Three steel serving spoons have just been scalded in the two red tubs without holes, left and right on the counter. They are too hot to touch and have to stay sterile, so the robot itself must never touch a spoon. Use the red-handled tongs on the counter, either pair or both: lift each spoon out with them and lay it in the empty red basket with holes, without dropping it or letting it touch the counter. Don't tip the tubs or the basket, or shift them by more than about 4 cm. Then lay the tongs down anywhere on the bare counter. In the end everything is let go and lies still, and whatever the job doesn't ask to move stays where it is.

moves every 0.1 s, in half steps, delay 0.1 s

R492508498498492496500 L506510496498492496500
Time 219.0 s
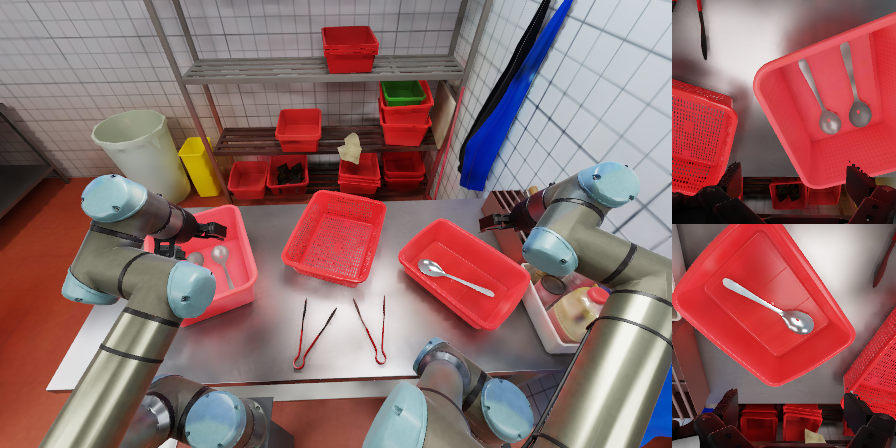C549 R603644369497588547400499496088 L411644362499589547400501497088

R486516493498484492500 L512518493498484492500
R467540484497462480500 L531544484495464480500
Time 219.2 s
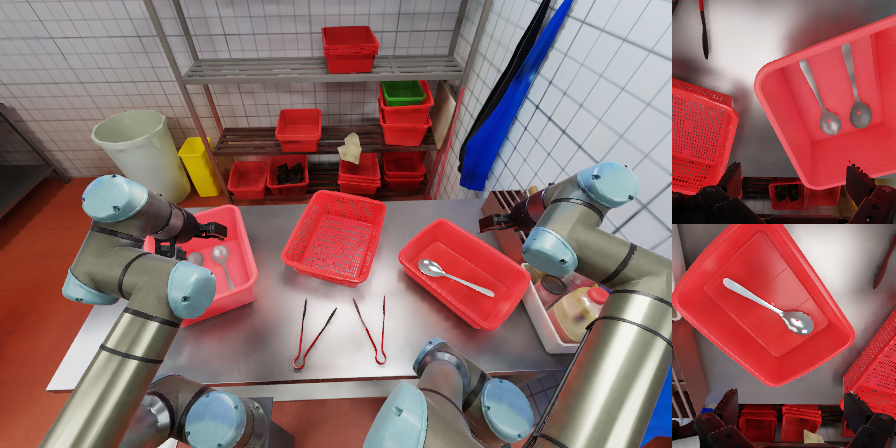C549 R602645369497589546400501491088 L412645362500589546400503493088

R453556478495446472500 L543562478493450472500
R432576468494426464500 L560586469490428461500
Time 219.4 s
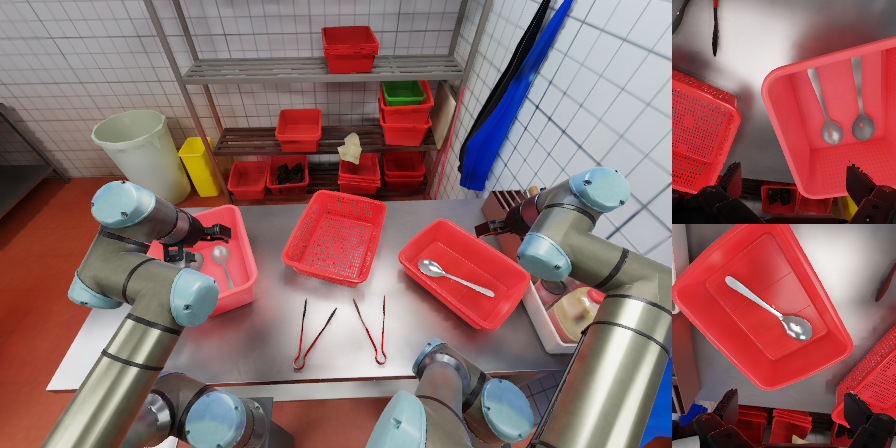C549 R598650367497590545403509476088 L416650360501590544403511478088

R426584466492416460500 L568594465488418459500
R420592462492408458500 L574602460486410457500
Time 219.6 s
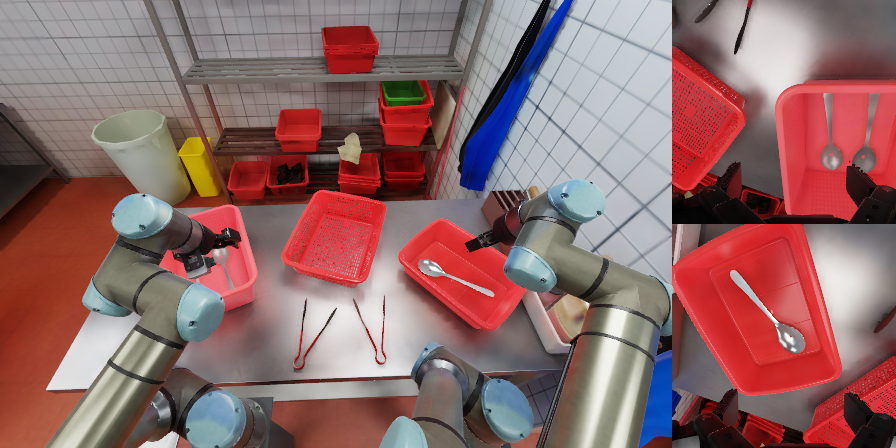C549 R591658364497591542415520452088 L422659357502591541414522454088

R420592464492408460500 L572604462486412459500
R418592462492408462500 L572604460486410461500
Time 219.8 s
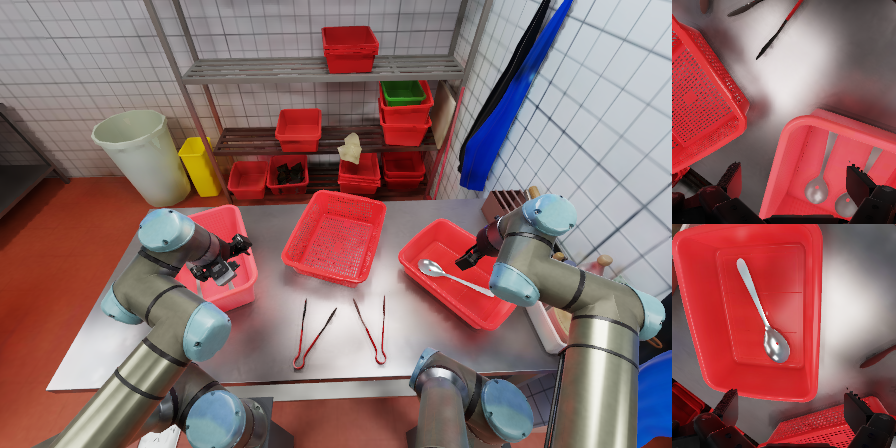C549 R584666360498592538436528429088 L428668353503593537434530431088

R418592464492406464500 L572604462486408463500
R420592462492406466500 L574602462484408465500
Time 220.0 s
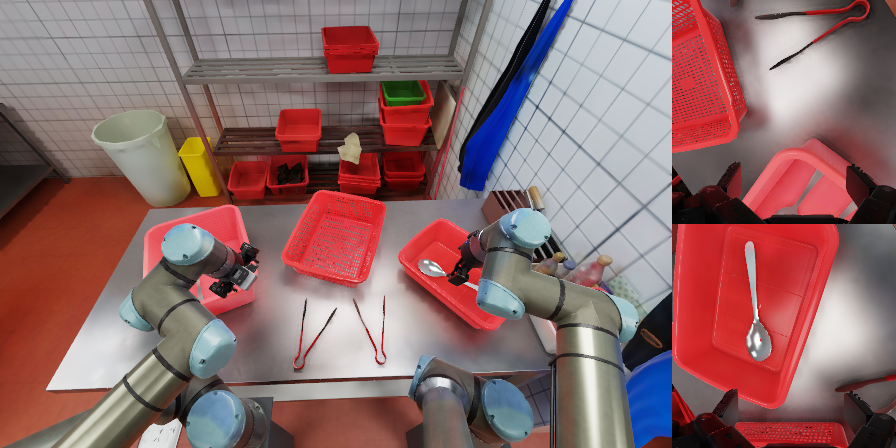C549 R577675357498594535463532413088 L435677350503594534461532414088

R420592464492406466500 L572604462484408467500
R420594464492404468500 L574604462484406469500
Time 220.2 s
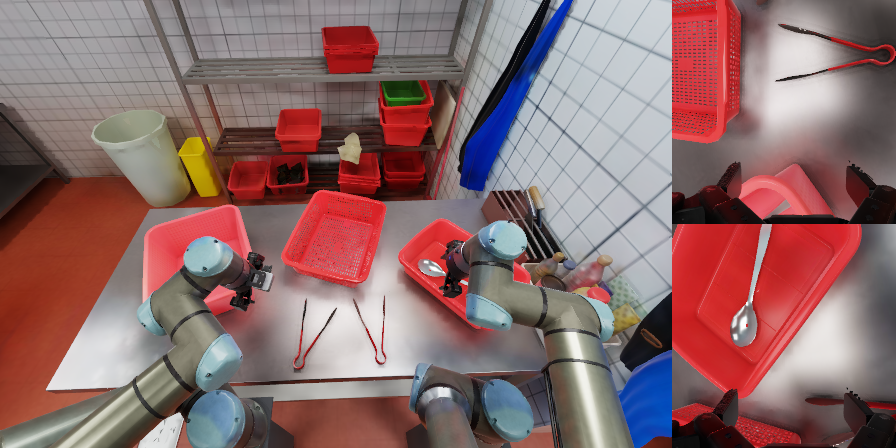C549 R569683354498595532494532405088 L442687346504595530491530405088

R420594464492404470500 L574606462483406473500
R420594462489404471500 L574604462483404475500
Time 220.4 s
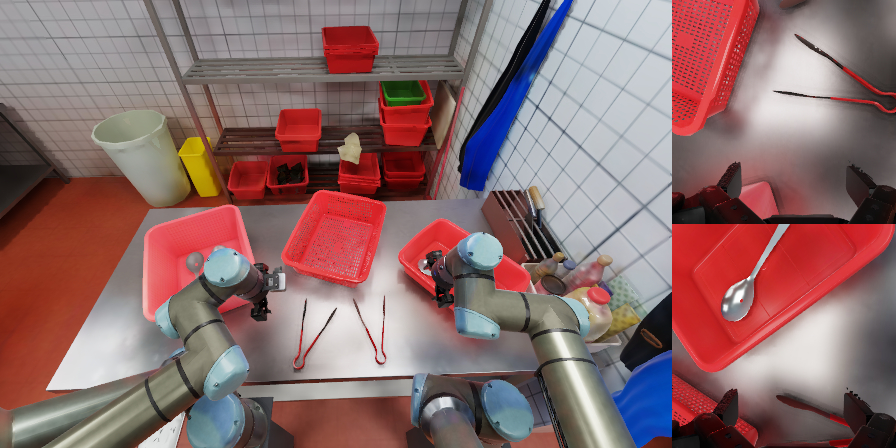C549 R562691350498596529527529408088 L449696343505596526523525406088

R420594462491404474500 L574606460483406477500
R420594462491402476500 L574606460483404479500
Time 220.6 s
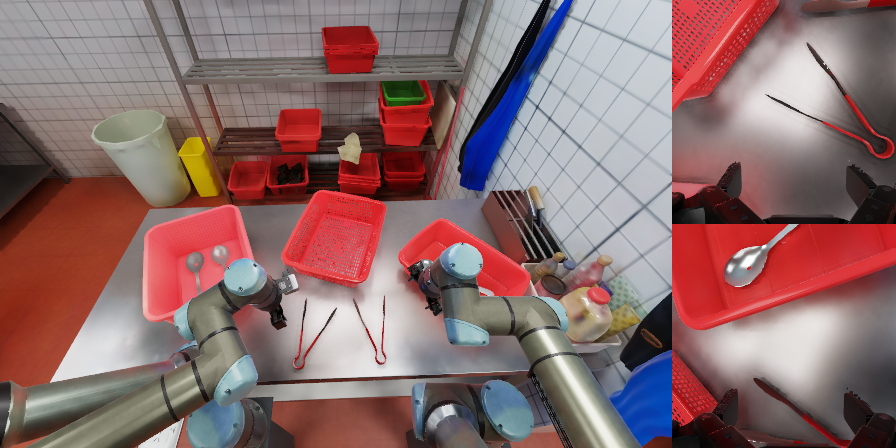C549 R554700347498597525556522420088 L456706339505597523552517416088

R420592462491402478500 L574606460483404481500
R418594462491402478500 L566594465485412485500
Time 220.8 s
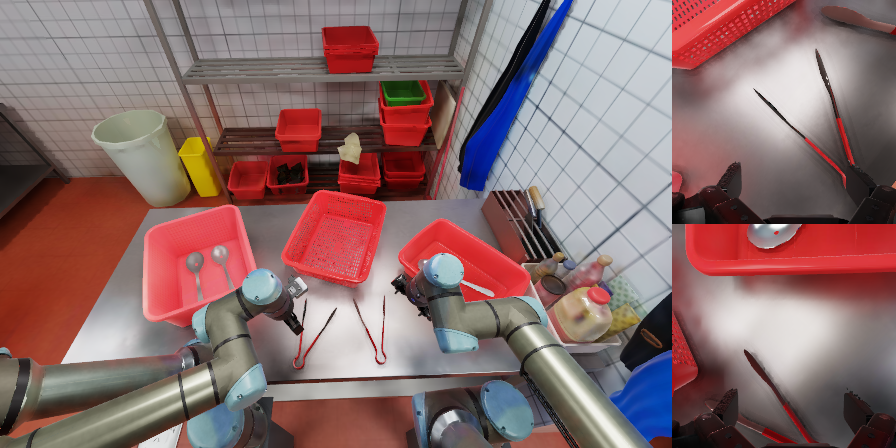C549 R547708343498597522579515441088 L462715336505598519576509435088

R420594462491402478500 L558584469487422487500
R430584466491412482500 L537558478490448493500
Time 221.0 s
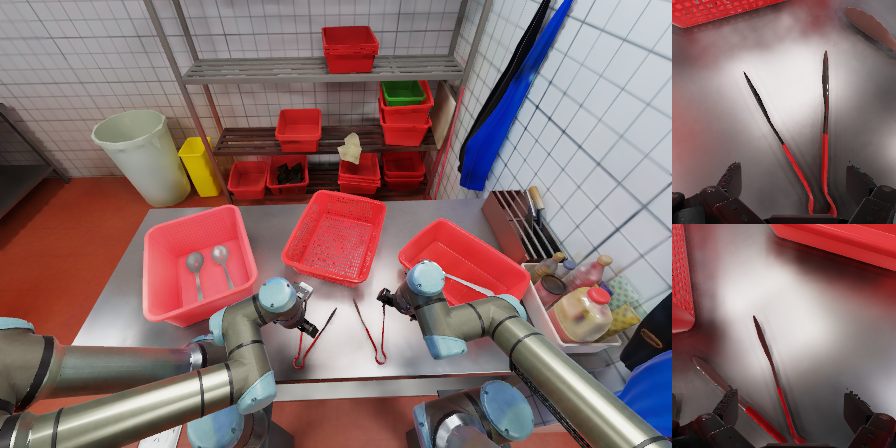C549 R540717340498598519594508468088 L468723333504599516590503457088

R438574469491422486500 L525540483492464496500
R457552480494446492500 L510516493496486498500
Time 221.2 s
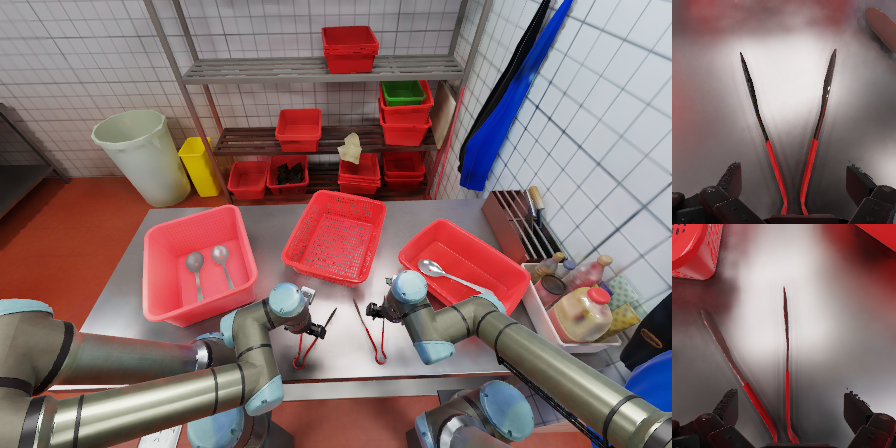C549 R534724337499599516600502493088 L471727332504599514595500468088

R471536484496464494500 L504508496498494500500
R486514493498484498500
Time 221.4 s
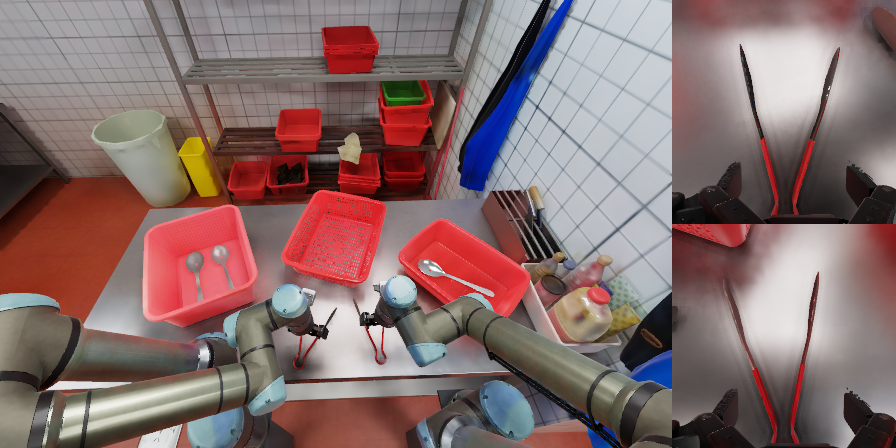C549 R531727336499599514600501506088 L471728331504599513596500471088

R494506496500494498500
hold
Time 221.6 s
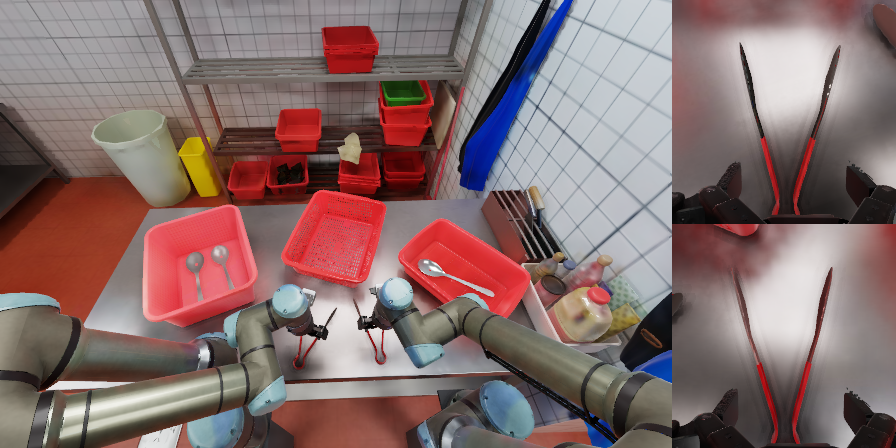C549 R530728335499599514600500509088 L471728331504599513596500471088

hold
hold
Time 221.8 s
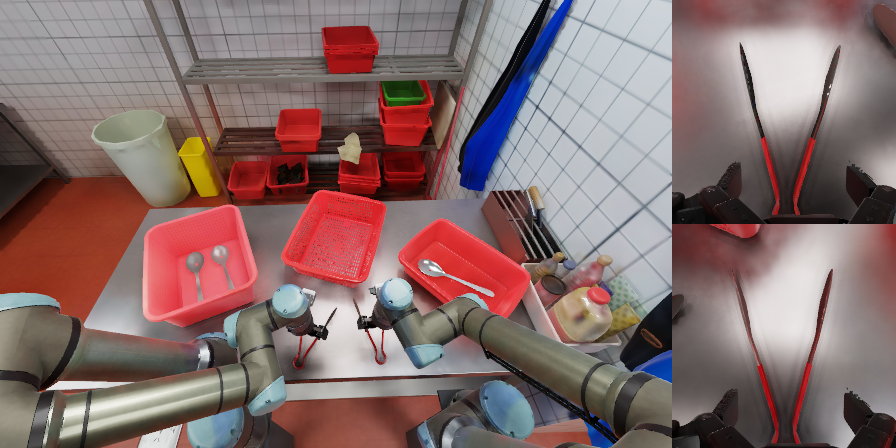C549 R530728335499599514600500509088 L471728331504599513596500471088

hold
R498510502 L500510504
R498522506500498500500 L500520506
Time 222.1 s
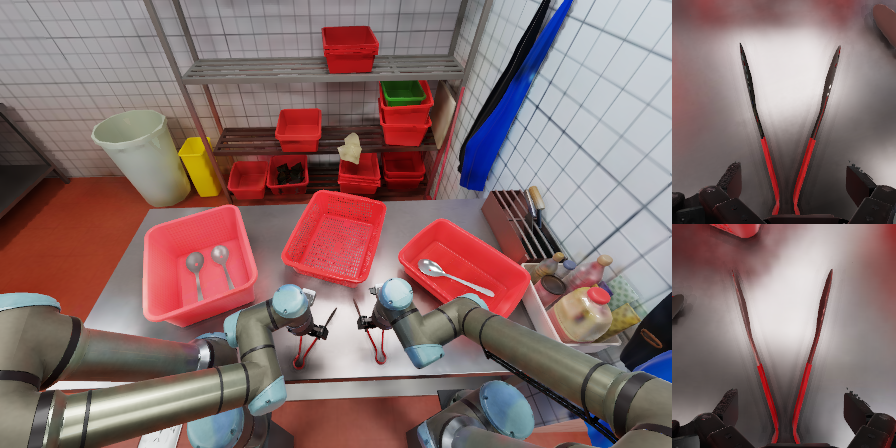C549 R530728336499599514600500509088 L471728331504599513596500471088

R495550510 L497548510500502500500
R493568512498494500500 L495570510
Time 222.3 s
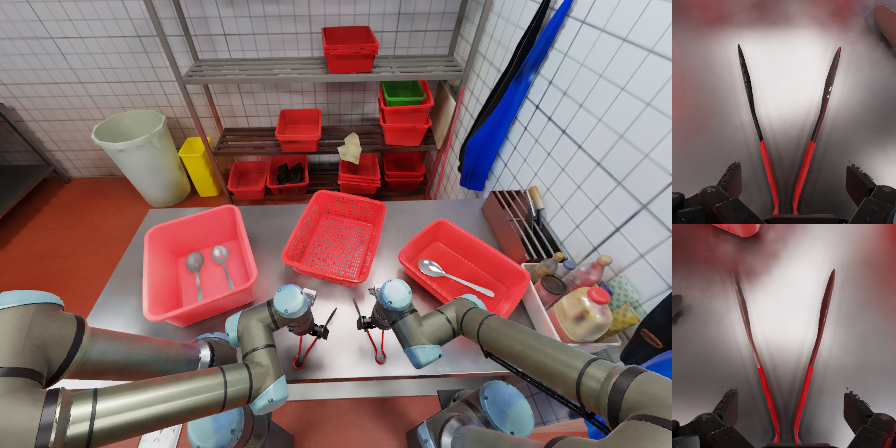C549 R530732336499599515600500510088 L472731332504599513596500470088

R493572510 L496576508500504500500
R496562506 L496566504
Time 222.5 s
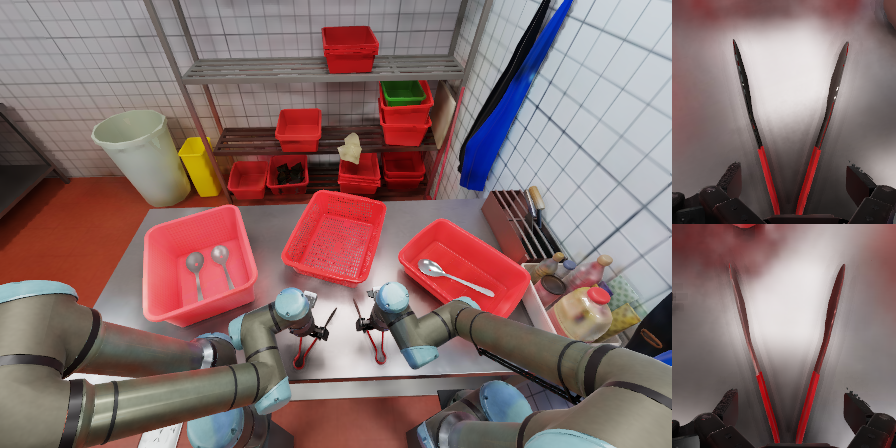C549 R529739338499599514599500512088 L471739333504599513595500470088

R500546502500500500472 L496546500500502500472
R500534500500500500472 L494536500500500502472
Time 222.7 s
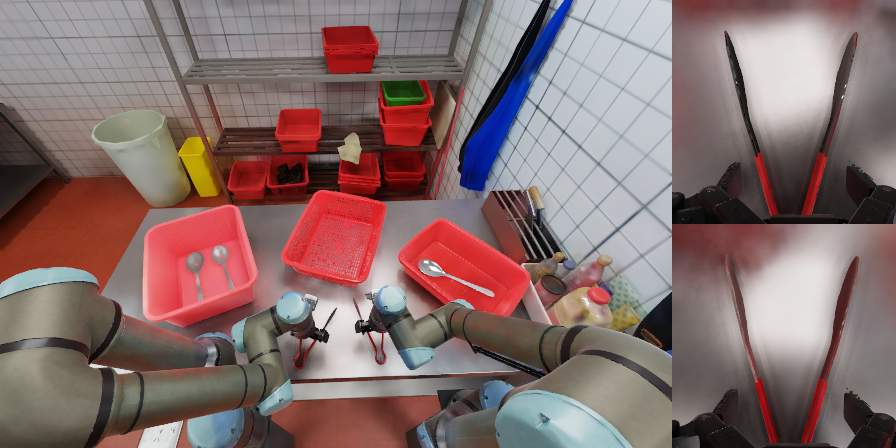C549 R529743338499599514599500512087 L471743334505599513595500469087

R500516500500500500460 L496518498500500500460
R500506500500500500460 L496508498500500500460
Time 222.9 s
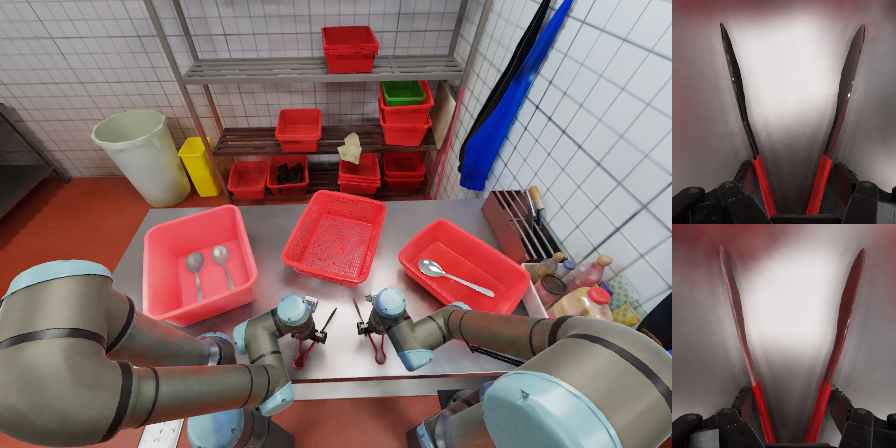C549 R529745338499599514599500511060 L471745334504599513595500469059

R500502500500500500465 L496500498500500500465
R500502500500500500477 L498500498500500500475
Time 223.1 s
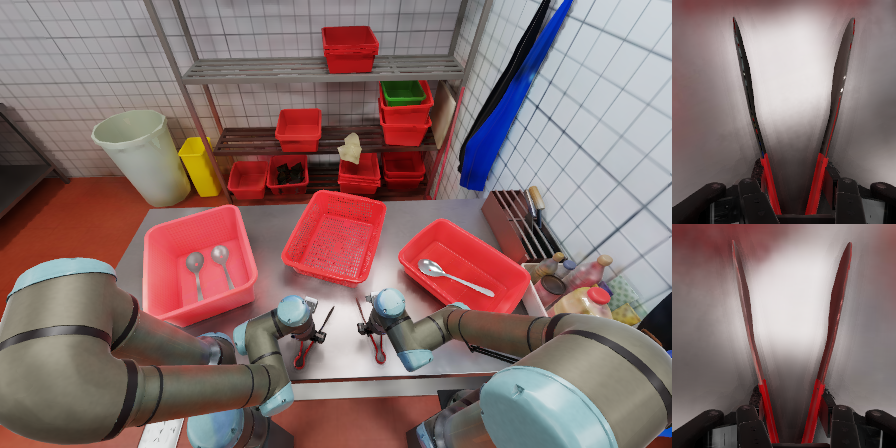C549 R529745338499599514599500511031 L471745334505599514595500469033

R500500500500500500494 L498502498500500500491
hold
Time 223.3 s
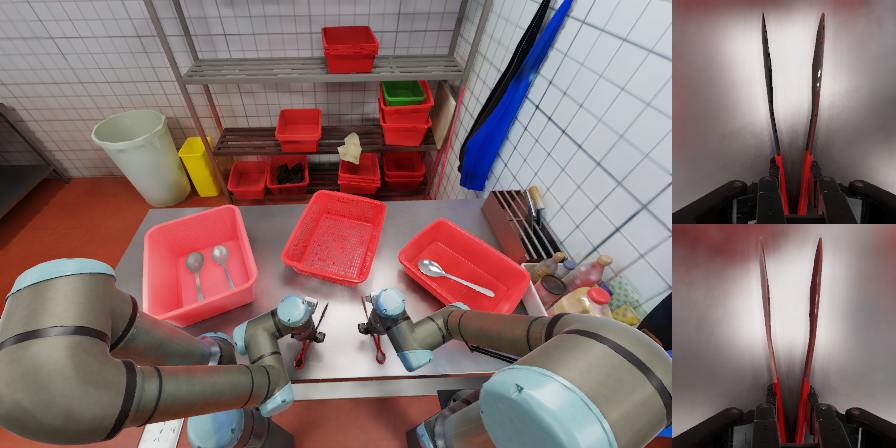C549 R529745338498599514599500511025 L471745333505599514595500469024

hold
hold
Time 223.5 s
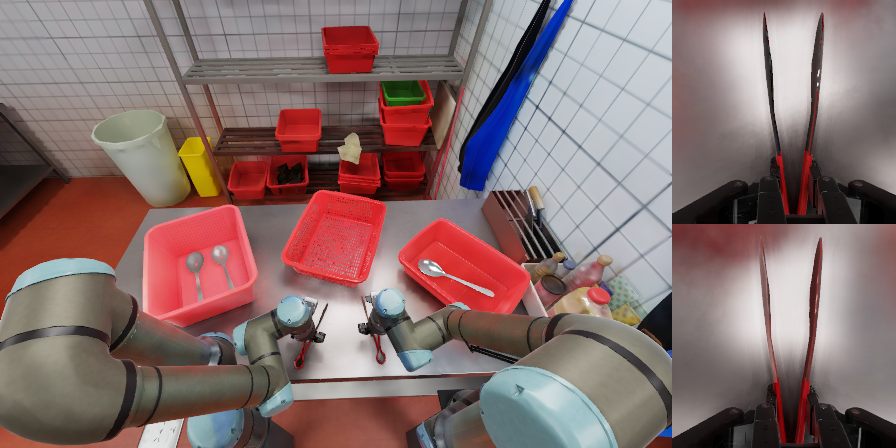C549 R529745338499599514599500511025 L471745333505599514595500469024

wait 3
R500490500 L500490500
R500480500 L500480500
R500452500 L502450502
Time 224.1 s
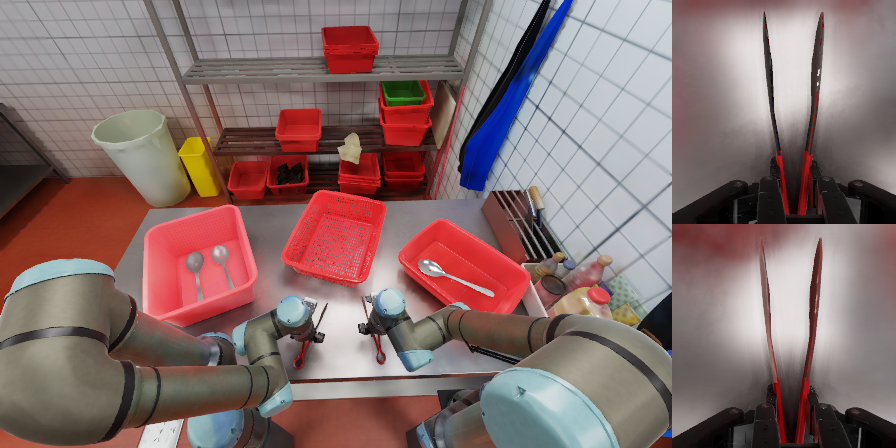C549 R529744338499599514599500511025 L470744333504599513595500469024

R498430502 L506428502
R498400504 L506398502
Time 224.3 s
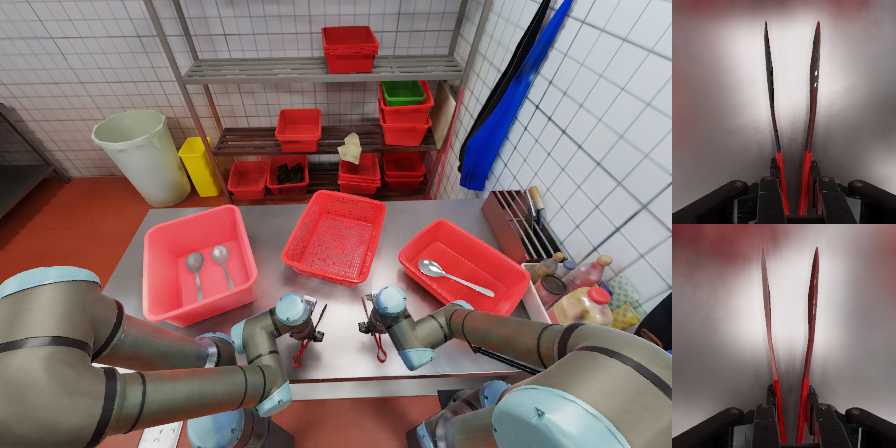C549 R529738337499599514599500511025 L470739333504599513595500469024

R498388504 L504386502
R500392502 L504388502
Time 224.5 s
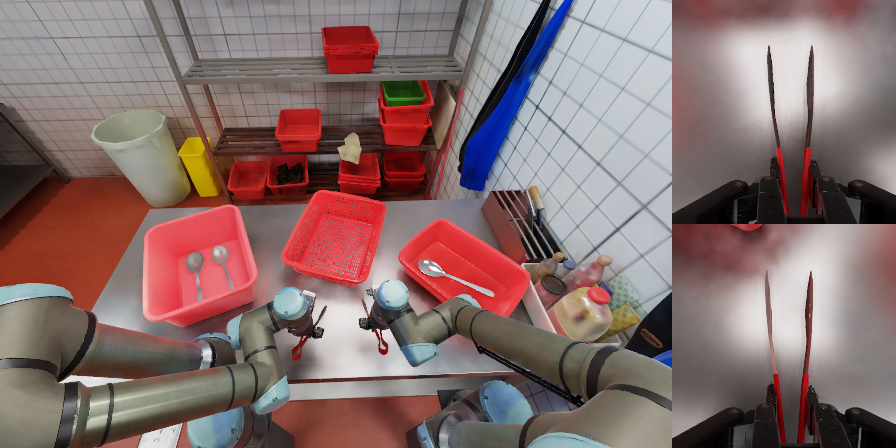C549 R529728338499599514599500512025 L470729333504599513595500469024

R500404502 L504404502
R500434502 L504434502
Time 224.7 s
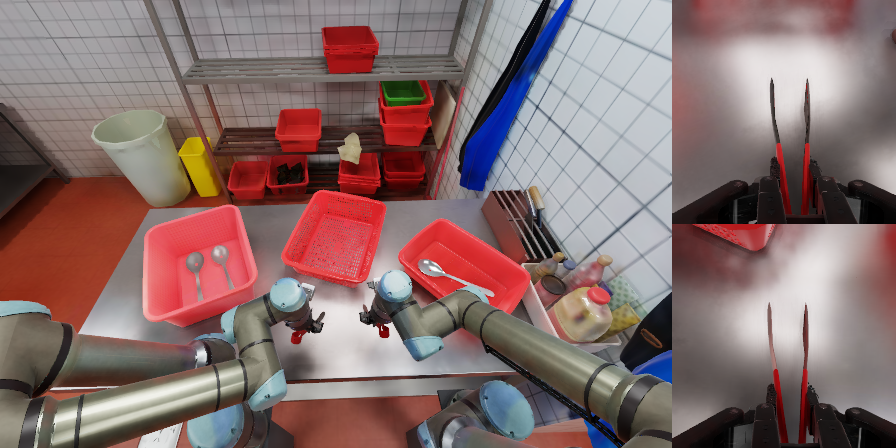C549 R529720337499599514599500512025 L470720333504599513595500469024

R498454504 L504454502
R500482502 L504478502
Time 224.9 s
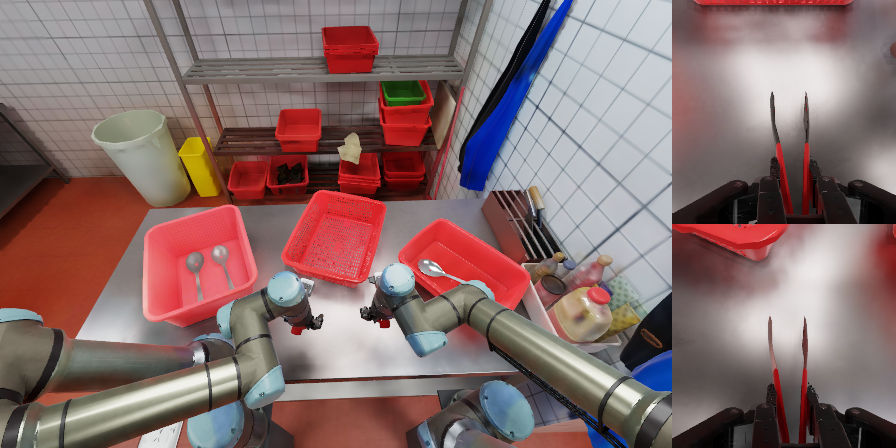C549 R529715338499599514599500512025 L470716333504599513595500469024

R500490502 L504488502
L504496502
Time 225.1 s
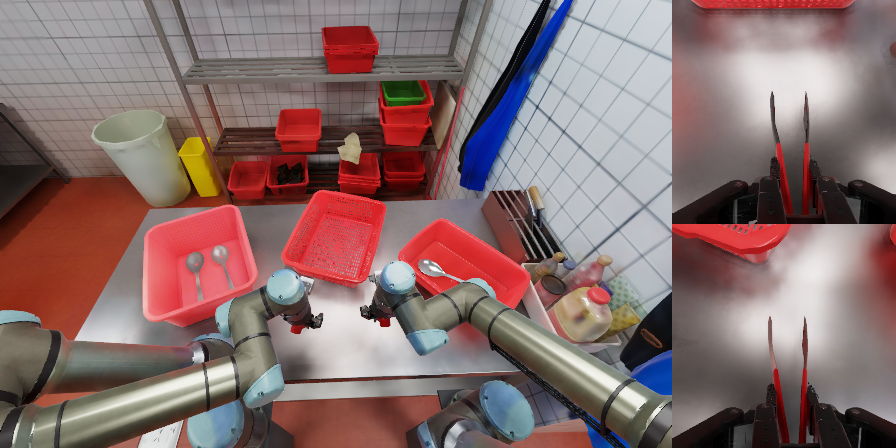C549 R529714338499599514599500511025 L470715333504599513595500469024

L502496502
L502496502
L502496502
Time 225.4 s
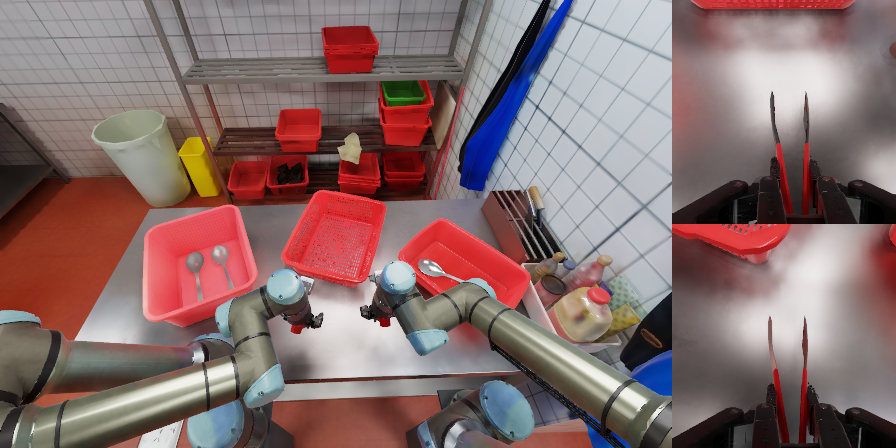C549 R529714338499599514599500511025 L471714333504599514595500469024

hold
hold
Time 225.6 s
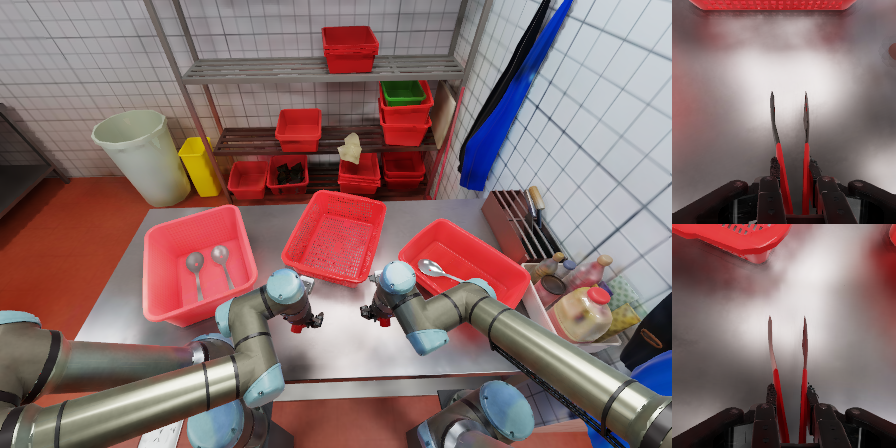C549 R529714338499599514599500511025 L471714333505599514595500469024

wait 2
R502488502 L498486500
R504476502 L496474500
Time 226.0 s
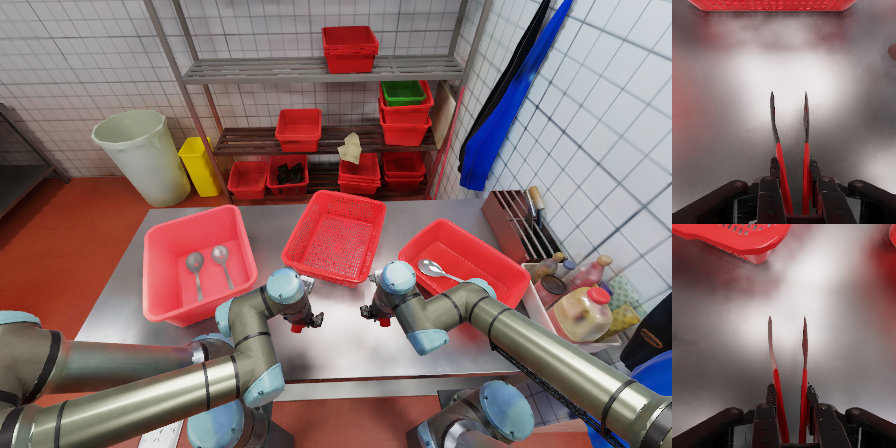C549 R529714338499599514599500511025 L471714333504599513595500469024

R525454513500492500500 L480438507500496500500
R547440522500486500500 L465414514500492500500
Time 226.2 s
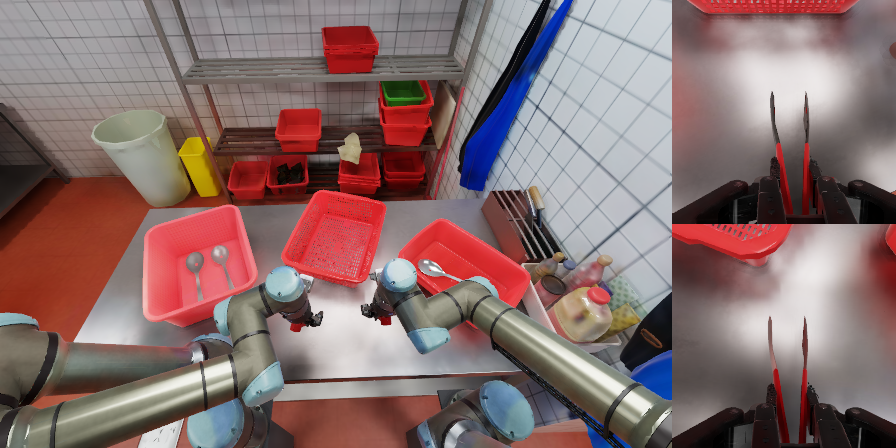C549 R530710338499599514599500512025 L470710334504599513595500469024

R576424536500476500500 L445384521500488500500
R590418541500474500500 L437376525500486500500
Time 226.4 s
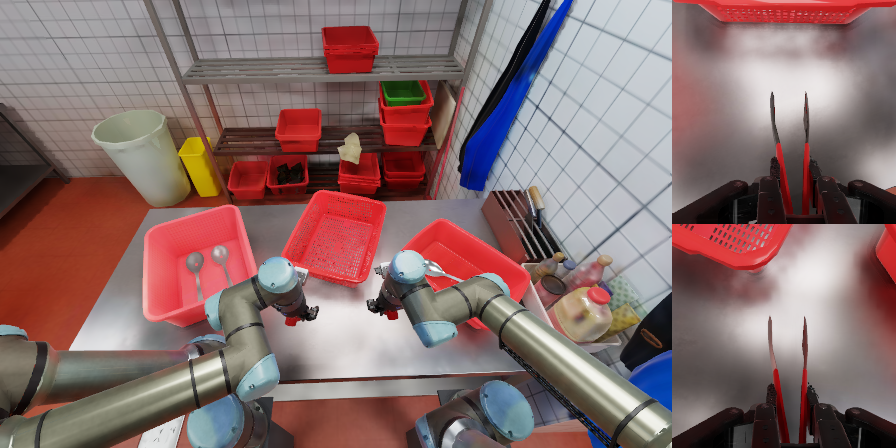C549 R536704341498599514598500519025 L465700335503599513596500473024

R604418547500470500500 L424370528500486500500
R608422550500470500500 L420374530500484500500
